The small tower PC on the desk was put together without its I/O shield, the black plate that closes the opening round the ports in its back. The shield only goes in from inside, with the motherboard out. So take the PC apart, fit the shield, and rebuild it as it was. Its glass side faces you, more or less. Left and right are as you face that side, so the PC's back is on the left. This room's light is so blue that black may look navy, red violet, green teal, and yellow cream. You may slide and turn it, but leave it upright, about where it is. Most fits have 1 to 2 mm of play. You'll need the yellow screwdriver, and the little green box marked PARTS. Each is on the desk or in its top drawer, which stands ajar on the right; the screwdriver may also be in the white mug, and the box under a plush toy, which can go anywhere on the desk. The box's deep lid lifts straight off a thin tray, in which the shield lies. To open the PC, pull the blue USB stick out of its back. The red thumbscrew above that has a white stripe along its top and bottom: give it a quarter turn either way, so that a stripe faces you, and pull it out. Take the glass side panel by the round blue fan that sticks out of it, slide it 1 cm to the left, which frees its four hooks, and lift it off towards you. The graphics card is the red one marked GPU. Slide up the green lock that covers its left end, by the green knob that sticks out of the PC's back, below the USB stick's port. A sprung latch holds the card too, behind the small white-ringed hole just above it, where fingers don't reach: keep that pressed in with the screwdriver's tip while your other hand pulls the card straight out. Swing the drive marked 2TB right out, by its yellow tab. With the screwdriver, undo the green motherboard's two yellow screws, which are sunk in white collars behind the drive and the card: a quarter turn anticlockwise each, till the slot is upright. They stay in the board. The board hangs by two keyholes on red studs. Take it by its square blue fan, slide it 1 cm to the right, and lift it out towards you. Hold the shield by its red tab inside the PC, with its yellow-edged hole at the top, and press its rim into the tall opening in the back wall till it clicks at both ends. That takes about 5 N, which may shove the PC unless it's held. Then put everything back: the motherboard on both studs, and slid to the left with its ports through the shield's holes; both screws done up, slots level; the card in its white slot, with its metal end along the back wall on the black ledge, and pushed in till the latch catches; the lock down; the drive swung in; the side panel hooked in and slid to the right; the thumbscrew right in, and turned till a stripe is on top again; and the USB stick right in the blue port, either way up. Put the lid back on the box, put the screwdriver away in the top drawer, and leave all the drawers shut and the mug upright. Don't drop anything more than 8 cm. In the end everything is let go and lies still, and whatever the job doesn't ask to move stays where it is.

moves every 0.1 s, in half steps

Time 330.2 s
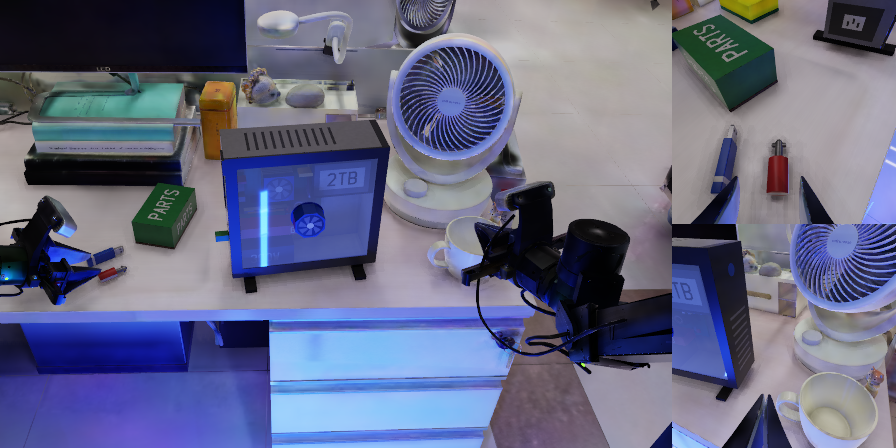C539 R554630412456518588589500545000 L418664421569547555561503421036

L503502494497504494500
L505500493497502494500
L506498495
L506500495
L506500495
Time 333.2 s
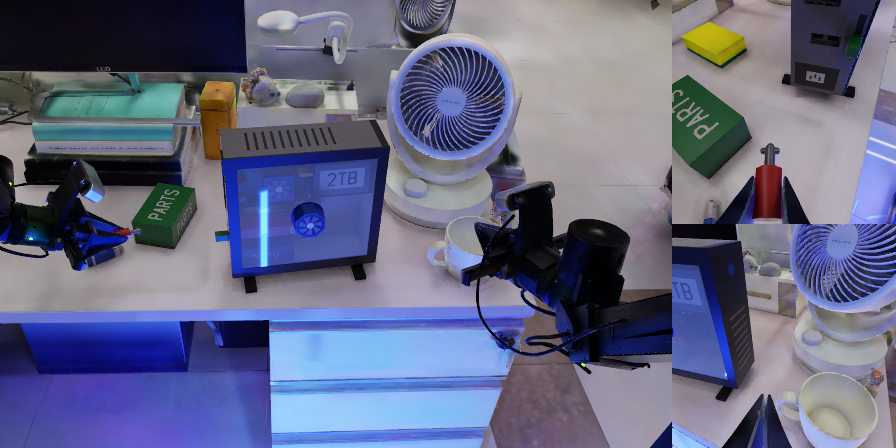C539 R554630412456518588589500545000 L432649424577548542547501412015

L573392485497530494490
L573392483497530494490
L573392481497530494490
L573392481497530494490
L573406485497526494490
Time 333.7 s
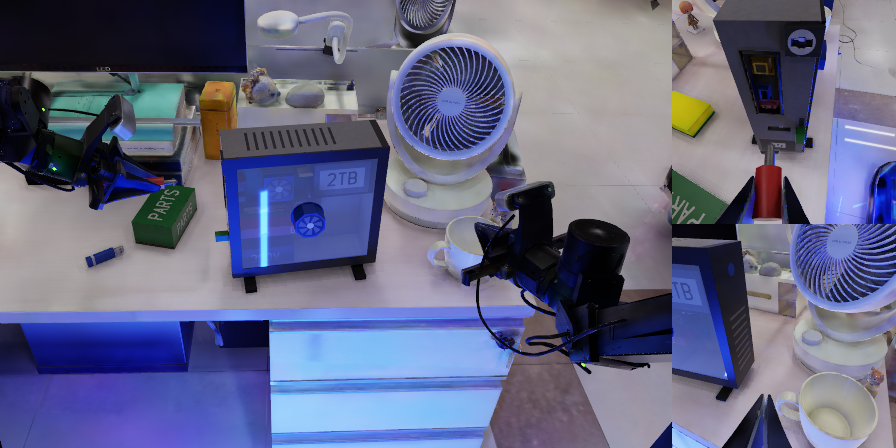C539 R554630412456518588589500545000 L448625423584548523526501403016

L571424487495522492490
L551458491495514494490
L532480495497506494490
L522492498497502494490
L518494500
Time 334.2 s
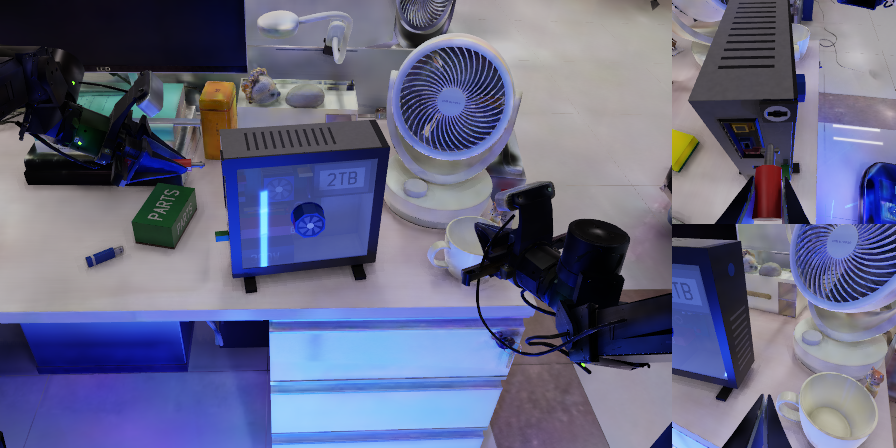C539 R554630412456518588589500545000 L457619423586548516519500402016

L520492500
L520492500
L512492501
L506492499
L502492498
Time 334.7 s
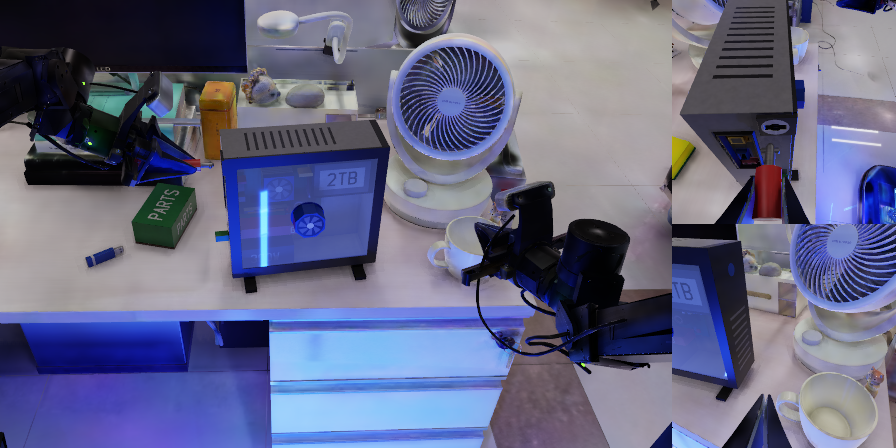C539 R554630412456518588589500545000 L459619423587548516518499402016

L502492498
L502492498
L504492498
L504492498
L502492498
L502494498
L502496498
hold
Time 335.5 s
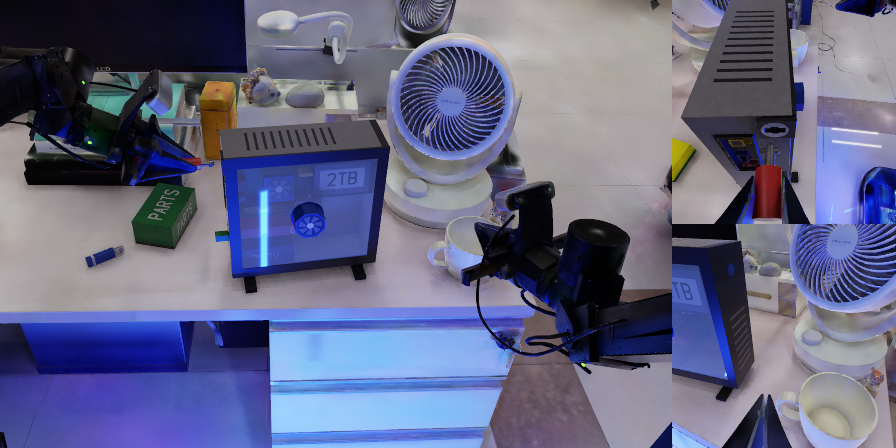C539 R554630412456518588589500545000 L459618423587547516518499402016

hold
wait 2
L502500500
L506500499
L508498501
L508500501500500498490
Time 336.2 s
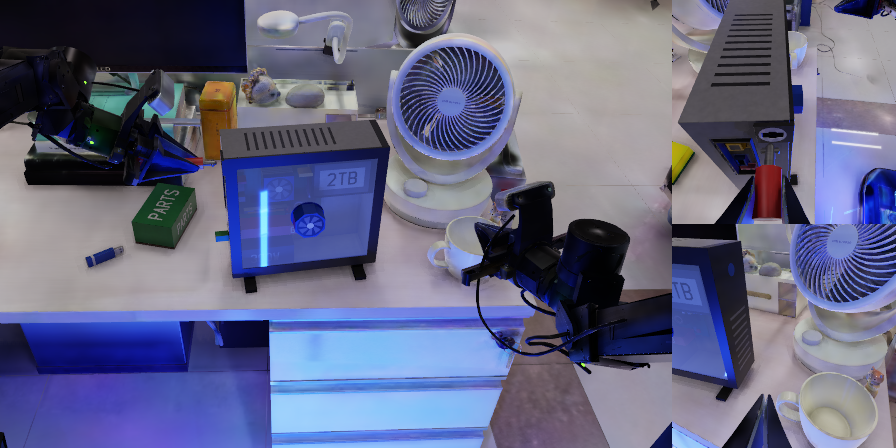C539 R554630412456518588589500545000 L460618423587546516518499402016

L506500501
L506500499
L508498499
L510498499
L508500501500498498490
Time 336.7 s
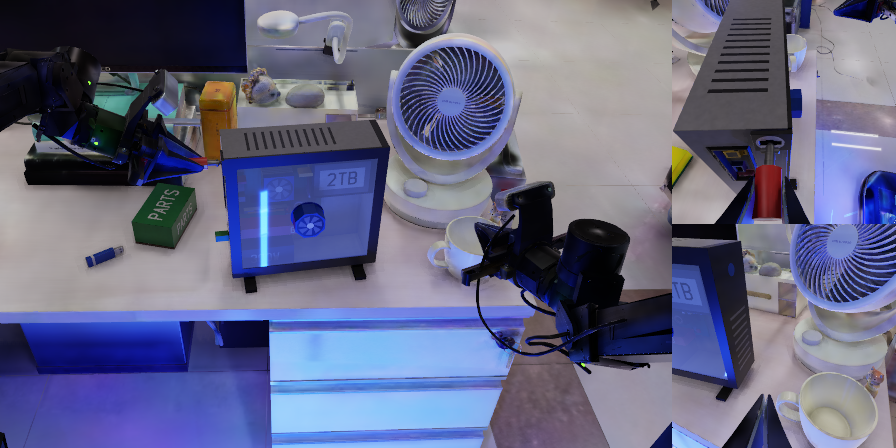C539 R554630412456518588589500545000 L462618423588545516518499402016

L508500501
L508500503
L512498501
L512500503
L514500503
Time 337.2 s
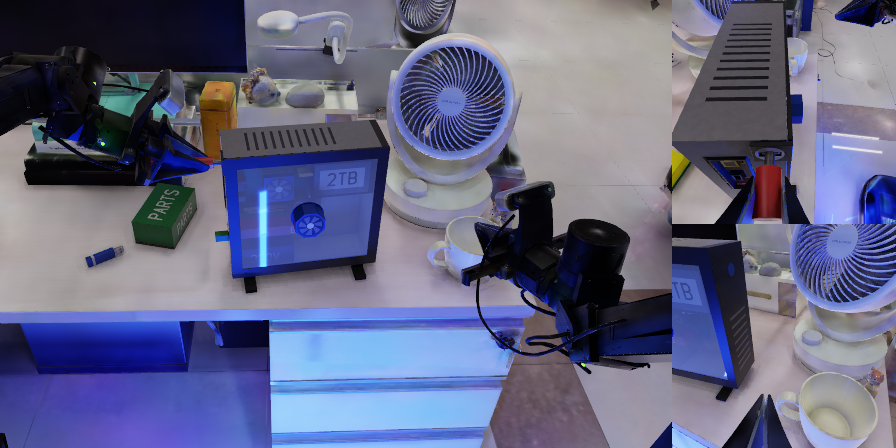C539 R554630412456518588589500545000 L464618423588544516519499402016

L516502504
L516502504
L510502503
L506502501
hold
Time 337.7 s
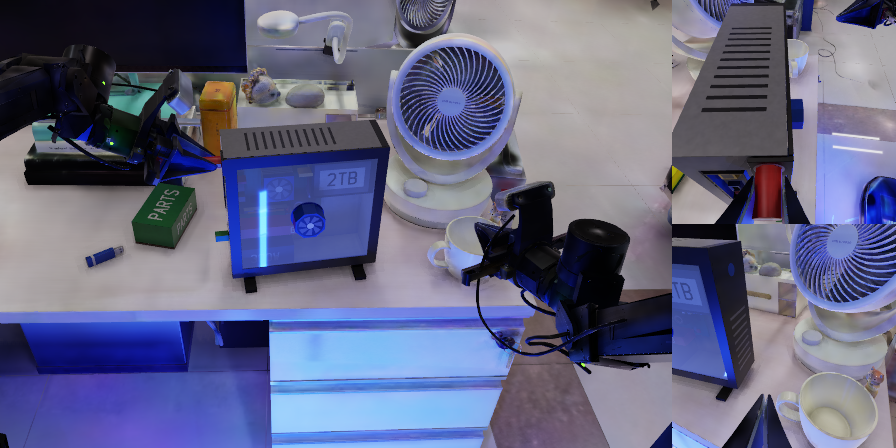C539 R554630412456518588589500545000 L466618423588545516519499402016

hold
hold
L500500502514500503490
L500502502531500505490
L498500502541500510490
L498500504545500512490
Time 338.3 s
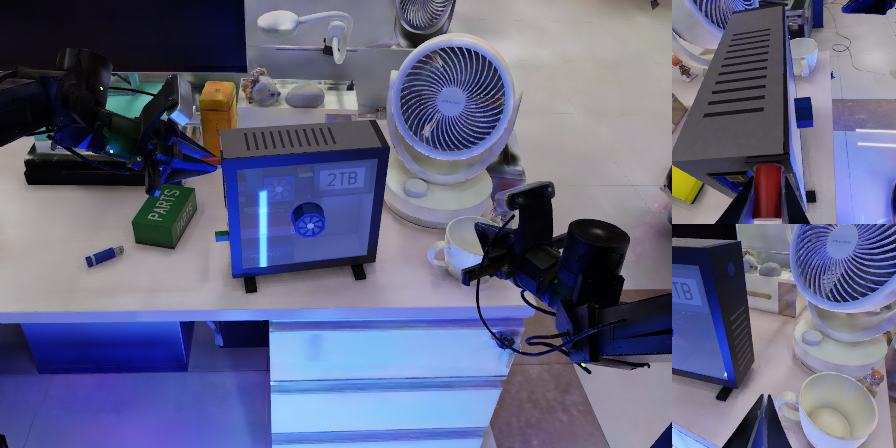C539 R554630412456518588589500545000 L466618423587544525519517403016

L500500504545500510490
L500500504545500510490
L500500504545500510490
L500500504543498510490
L500500504543498510490
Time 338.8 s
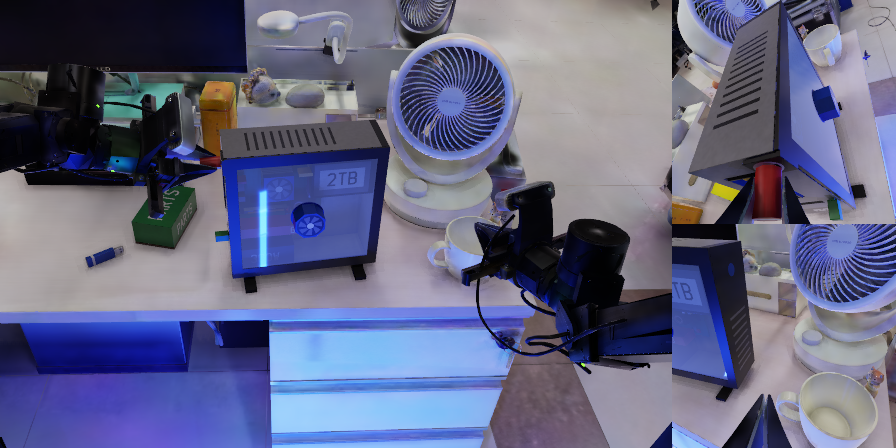C539 R554630412456518588589500545000 L466618424583538540517551415016

L500500504545500510490
L500500504545500512490
L500500504545500512490
L500498504543498510490
L500498504543498510490
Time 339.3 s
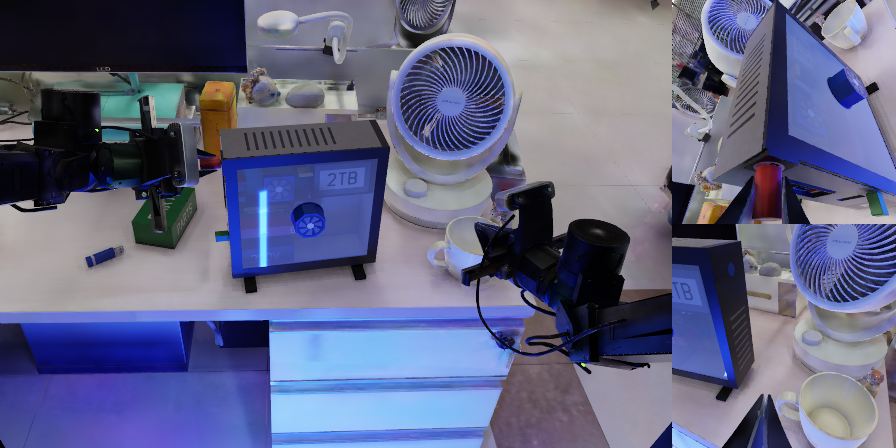C539 R554630412456518588589500545000 L466618424581528552513578438016

L500498504545498510490
L500498504545498510490
L500498504545498510490
L500498504545498512490
L500498504545500512490
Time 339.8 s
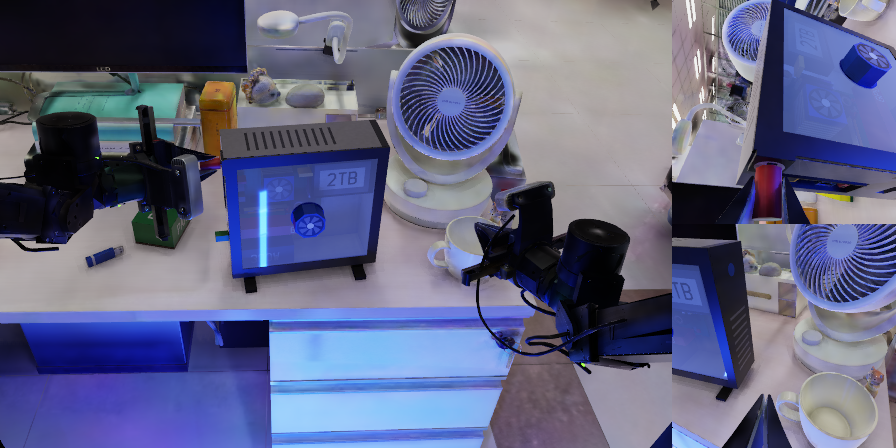C539 R554630412456518588589500545000 L466617425579515560506595469016

L500498504545500510490
L500498504545498510490
L500498504547498510490
L500498504531498507490
L500498502514498503490
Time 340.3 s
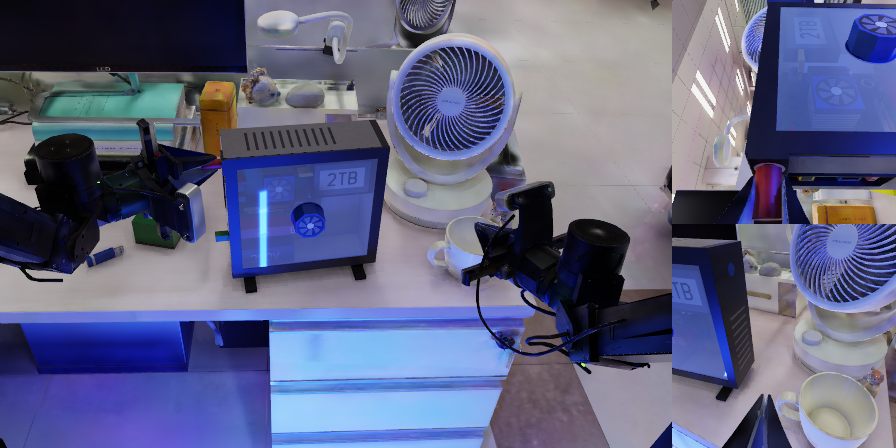C539 R554630412456518588589500545000 L466617425578501562500600497016

hold
hold
hold
hold
hold
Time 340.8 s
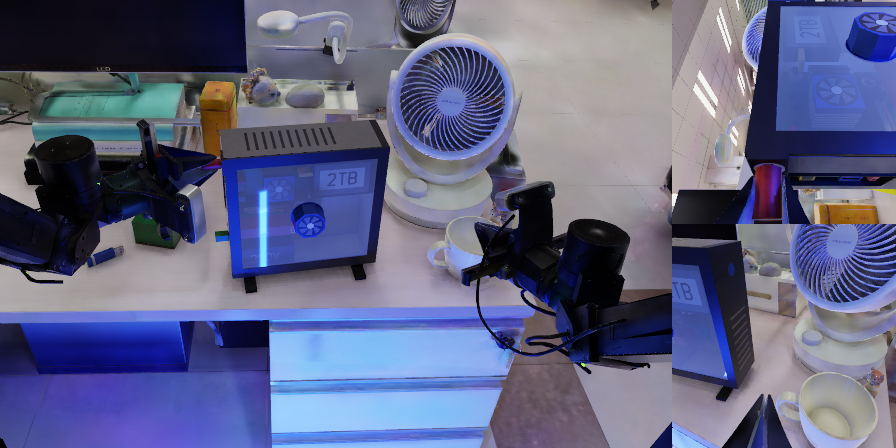C539 R554630412456518588589500545000 L466617425578501562500600498016

hold
hold
L498500502500500500517
L498500502500500500517
L498500502500500500513
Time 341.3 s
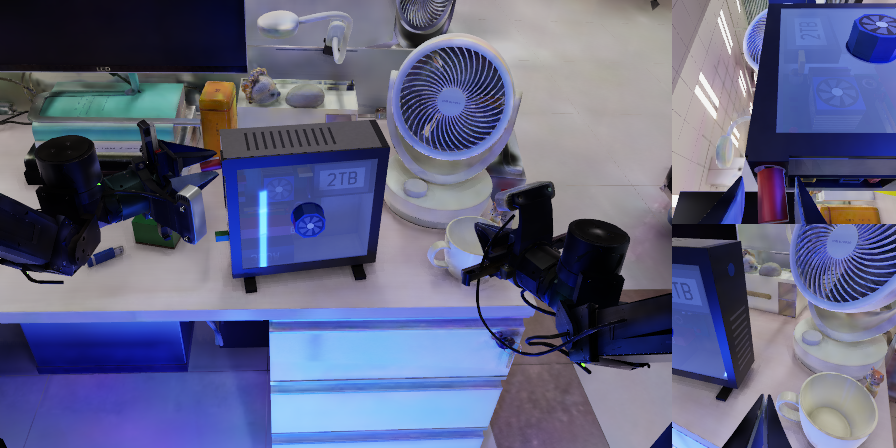C539 R554630412456518588589500545000 L466617425579500562500600499030

L498500504
L498500504
L496500502
hold
L473504486498498500500
L447506471
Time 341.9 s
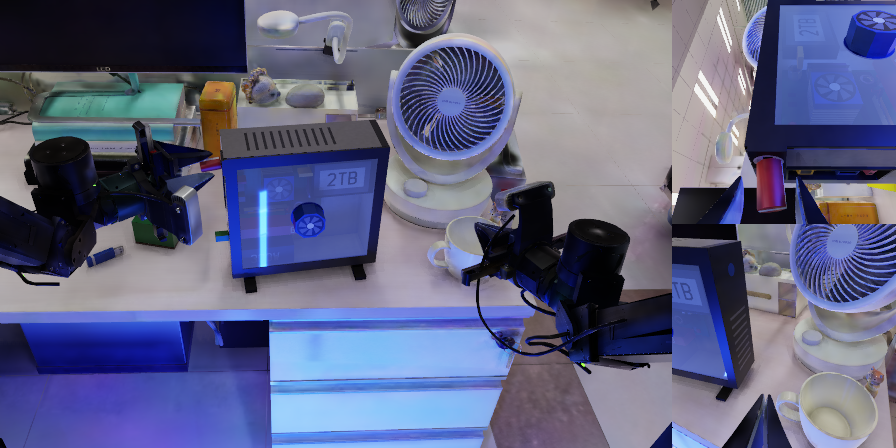C539 R554630412456518588589500545000 L463617424578501563500600498031

L455504474
L465516487485500493500
L461532494471496487500
L454542500462492483500
L458544502460494482500
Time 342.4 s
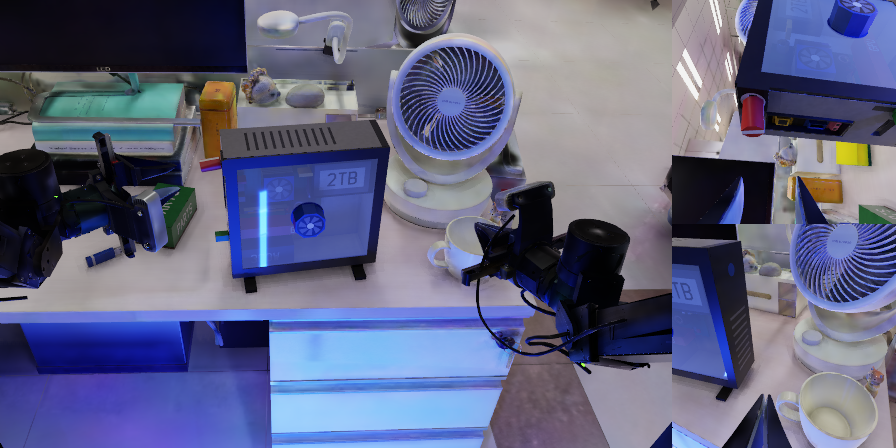C539 R554630412456518588589500545000 L452622422575505566508598483031

L462544504460494482500
L462548504458494482500
L462548504458494482500
L460546506460494480500
L462544505460492480500
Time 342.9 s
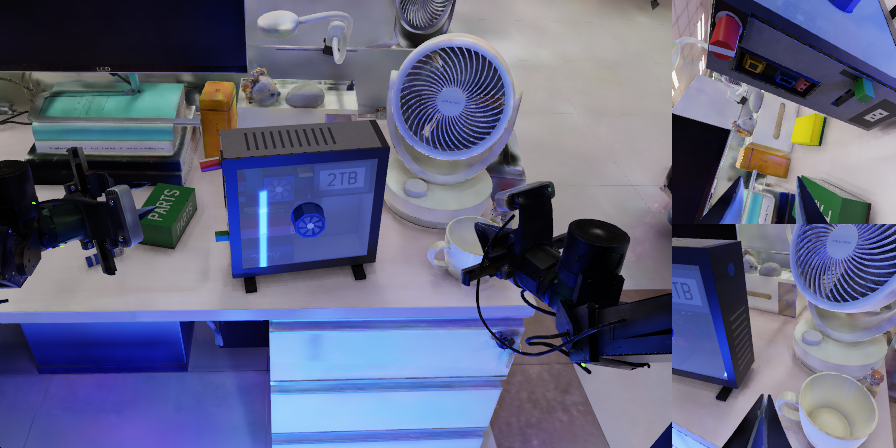C539 R554630412456518588589500545000 L442633424571515568522587457031

L462544504460492482500
L462544504460494482500
L462544504460494480500
L464544501460494480500
L464544501460494480500
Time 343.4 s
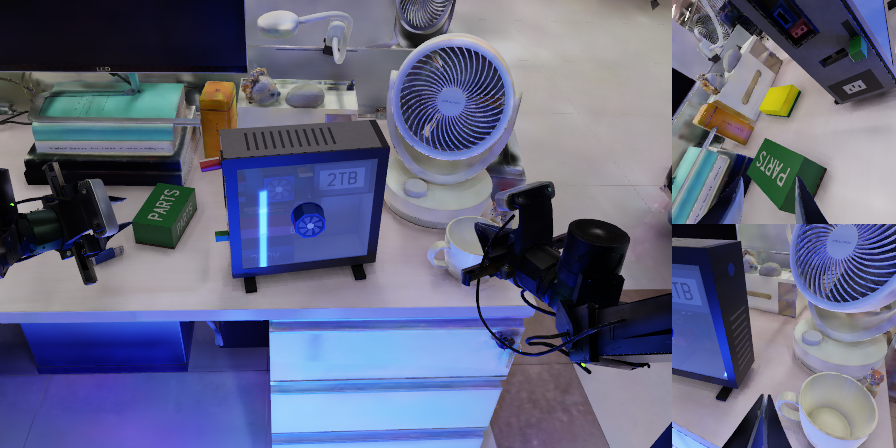C539 R554630412456518588589500545000 L432642426569526568537568436031

L464544501460494480500
L466544501460494480500
L466542499460494480500
L466542499460494480500
L466542497460494478500
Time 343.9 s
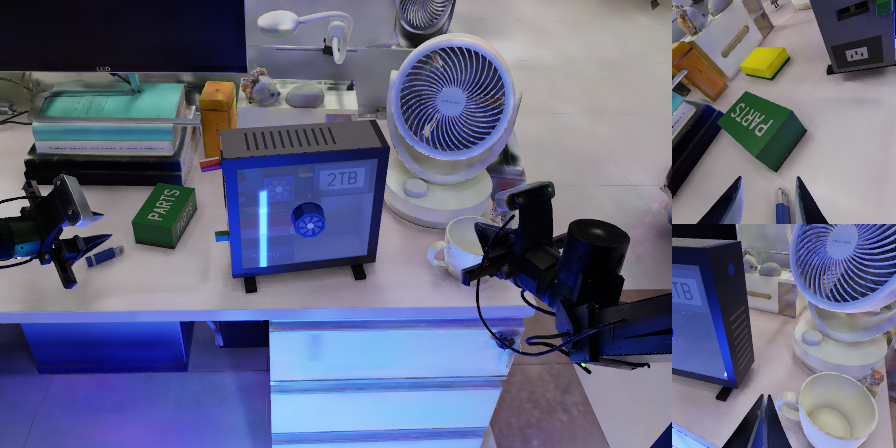C539 R554630412456518588589500545000 L422652428568537564549542424031

L468542497460494478500
L483526494472498484500
L487522493476498484500
L484522497478498484500
L482524496476498484500
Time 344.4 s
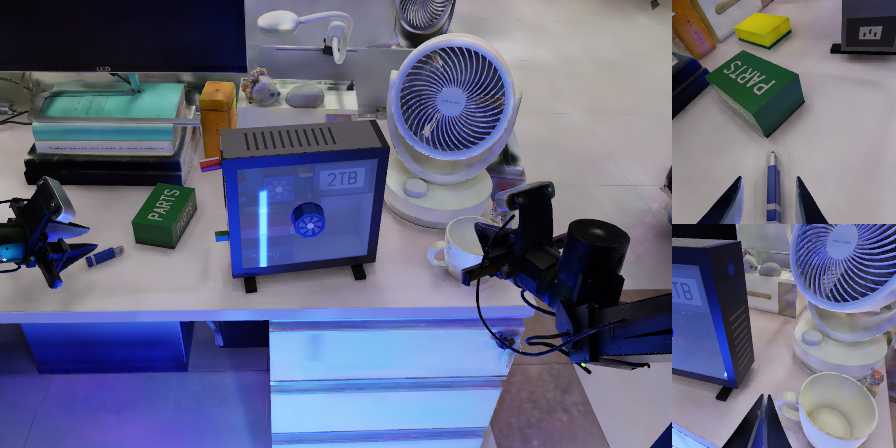C539 R554630412456518588589500545000 L415659429568543559557520420031

L493514493483500488500
L497510494487500489500
L496508496487500489500
L493508495487500489500
L495508494489500491500
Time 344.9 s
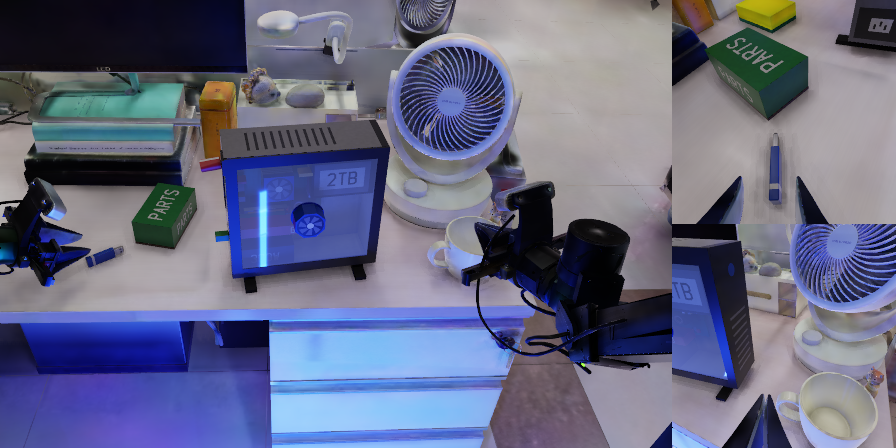C539 R554630412456518588589500545000 L412662429569546556559509420031

L497510494489500491500
L495508494489500491500
L495508494489498491500
L499504494493500493500
L503500494495502494500
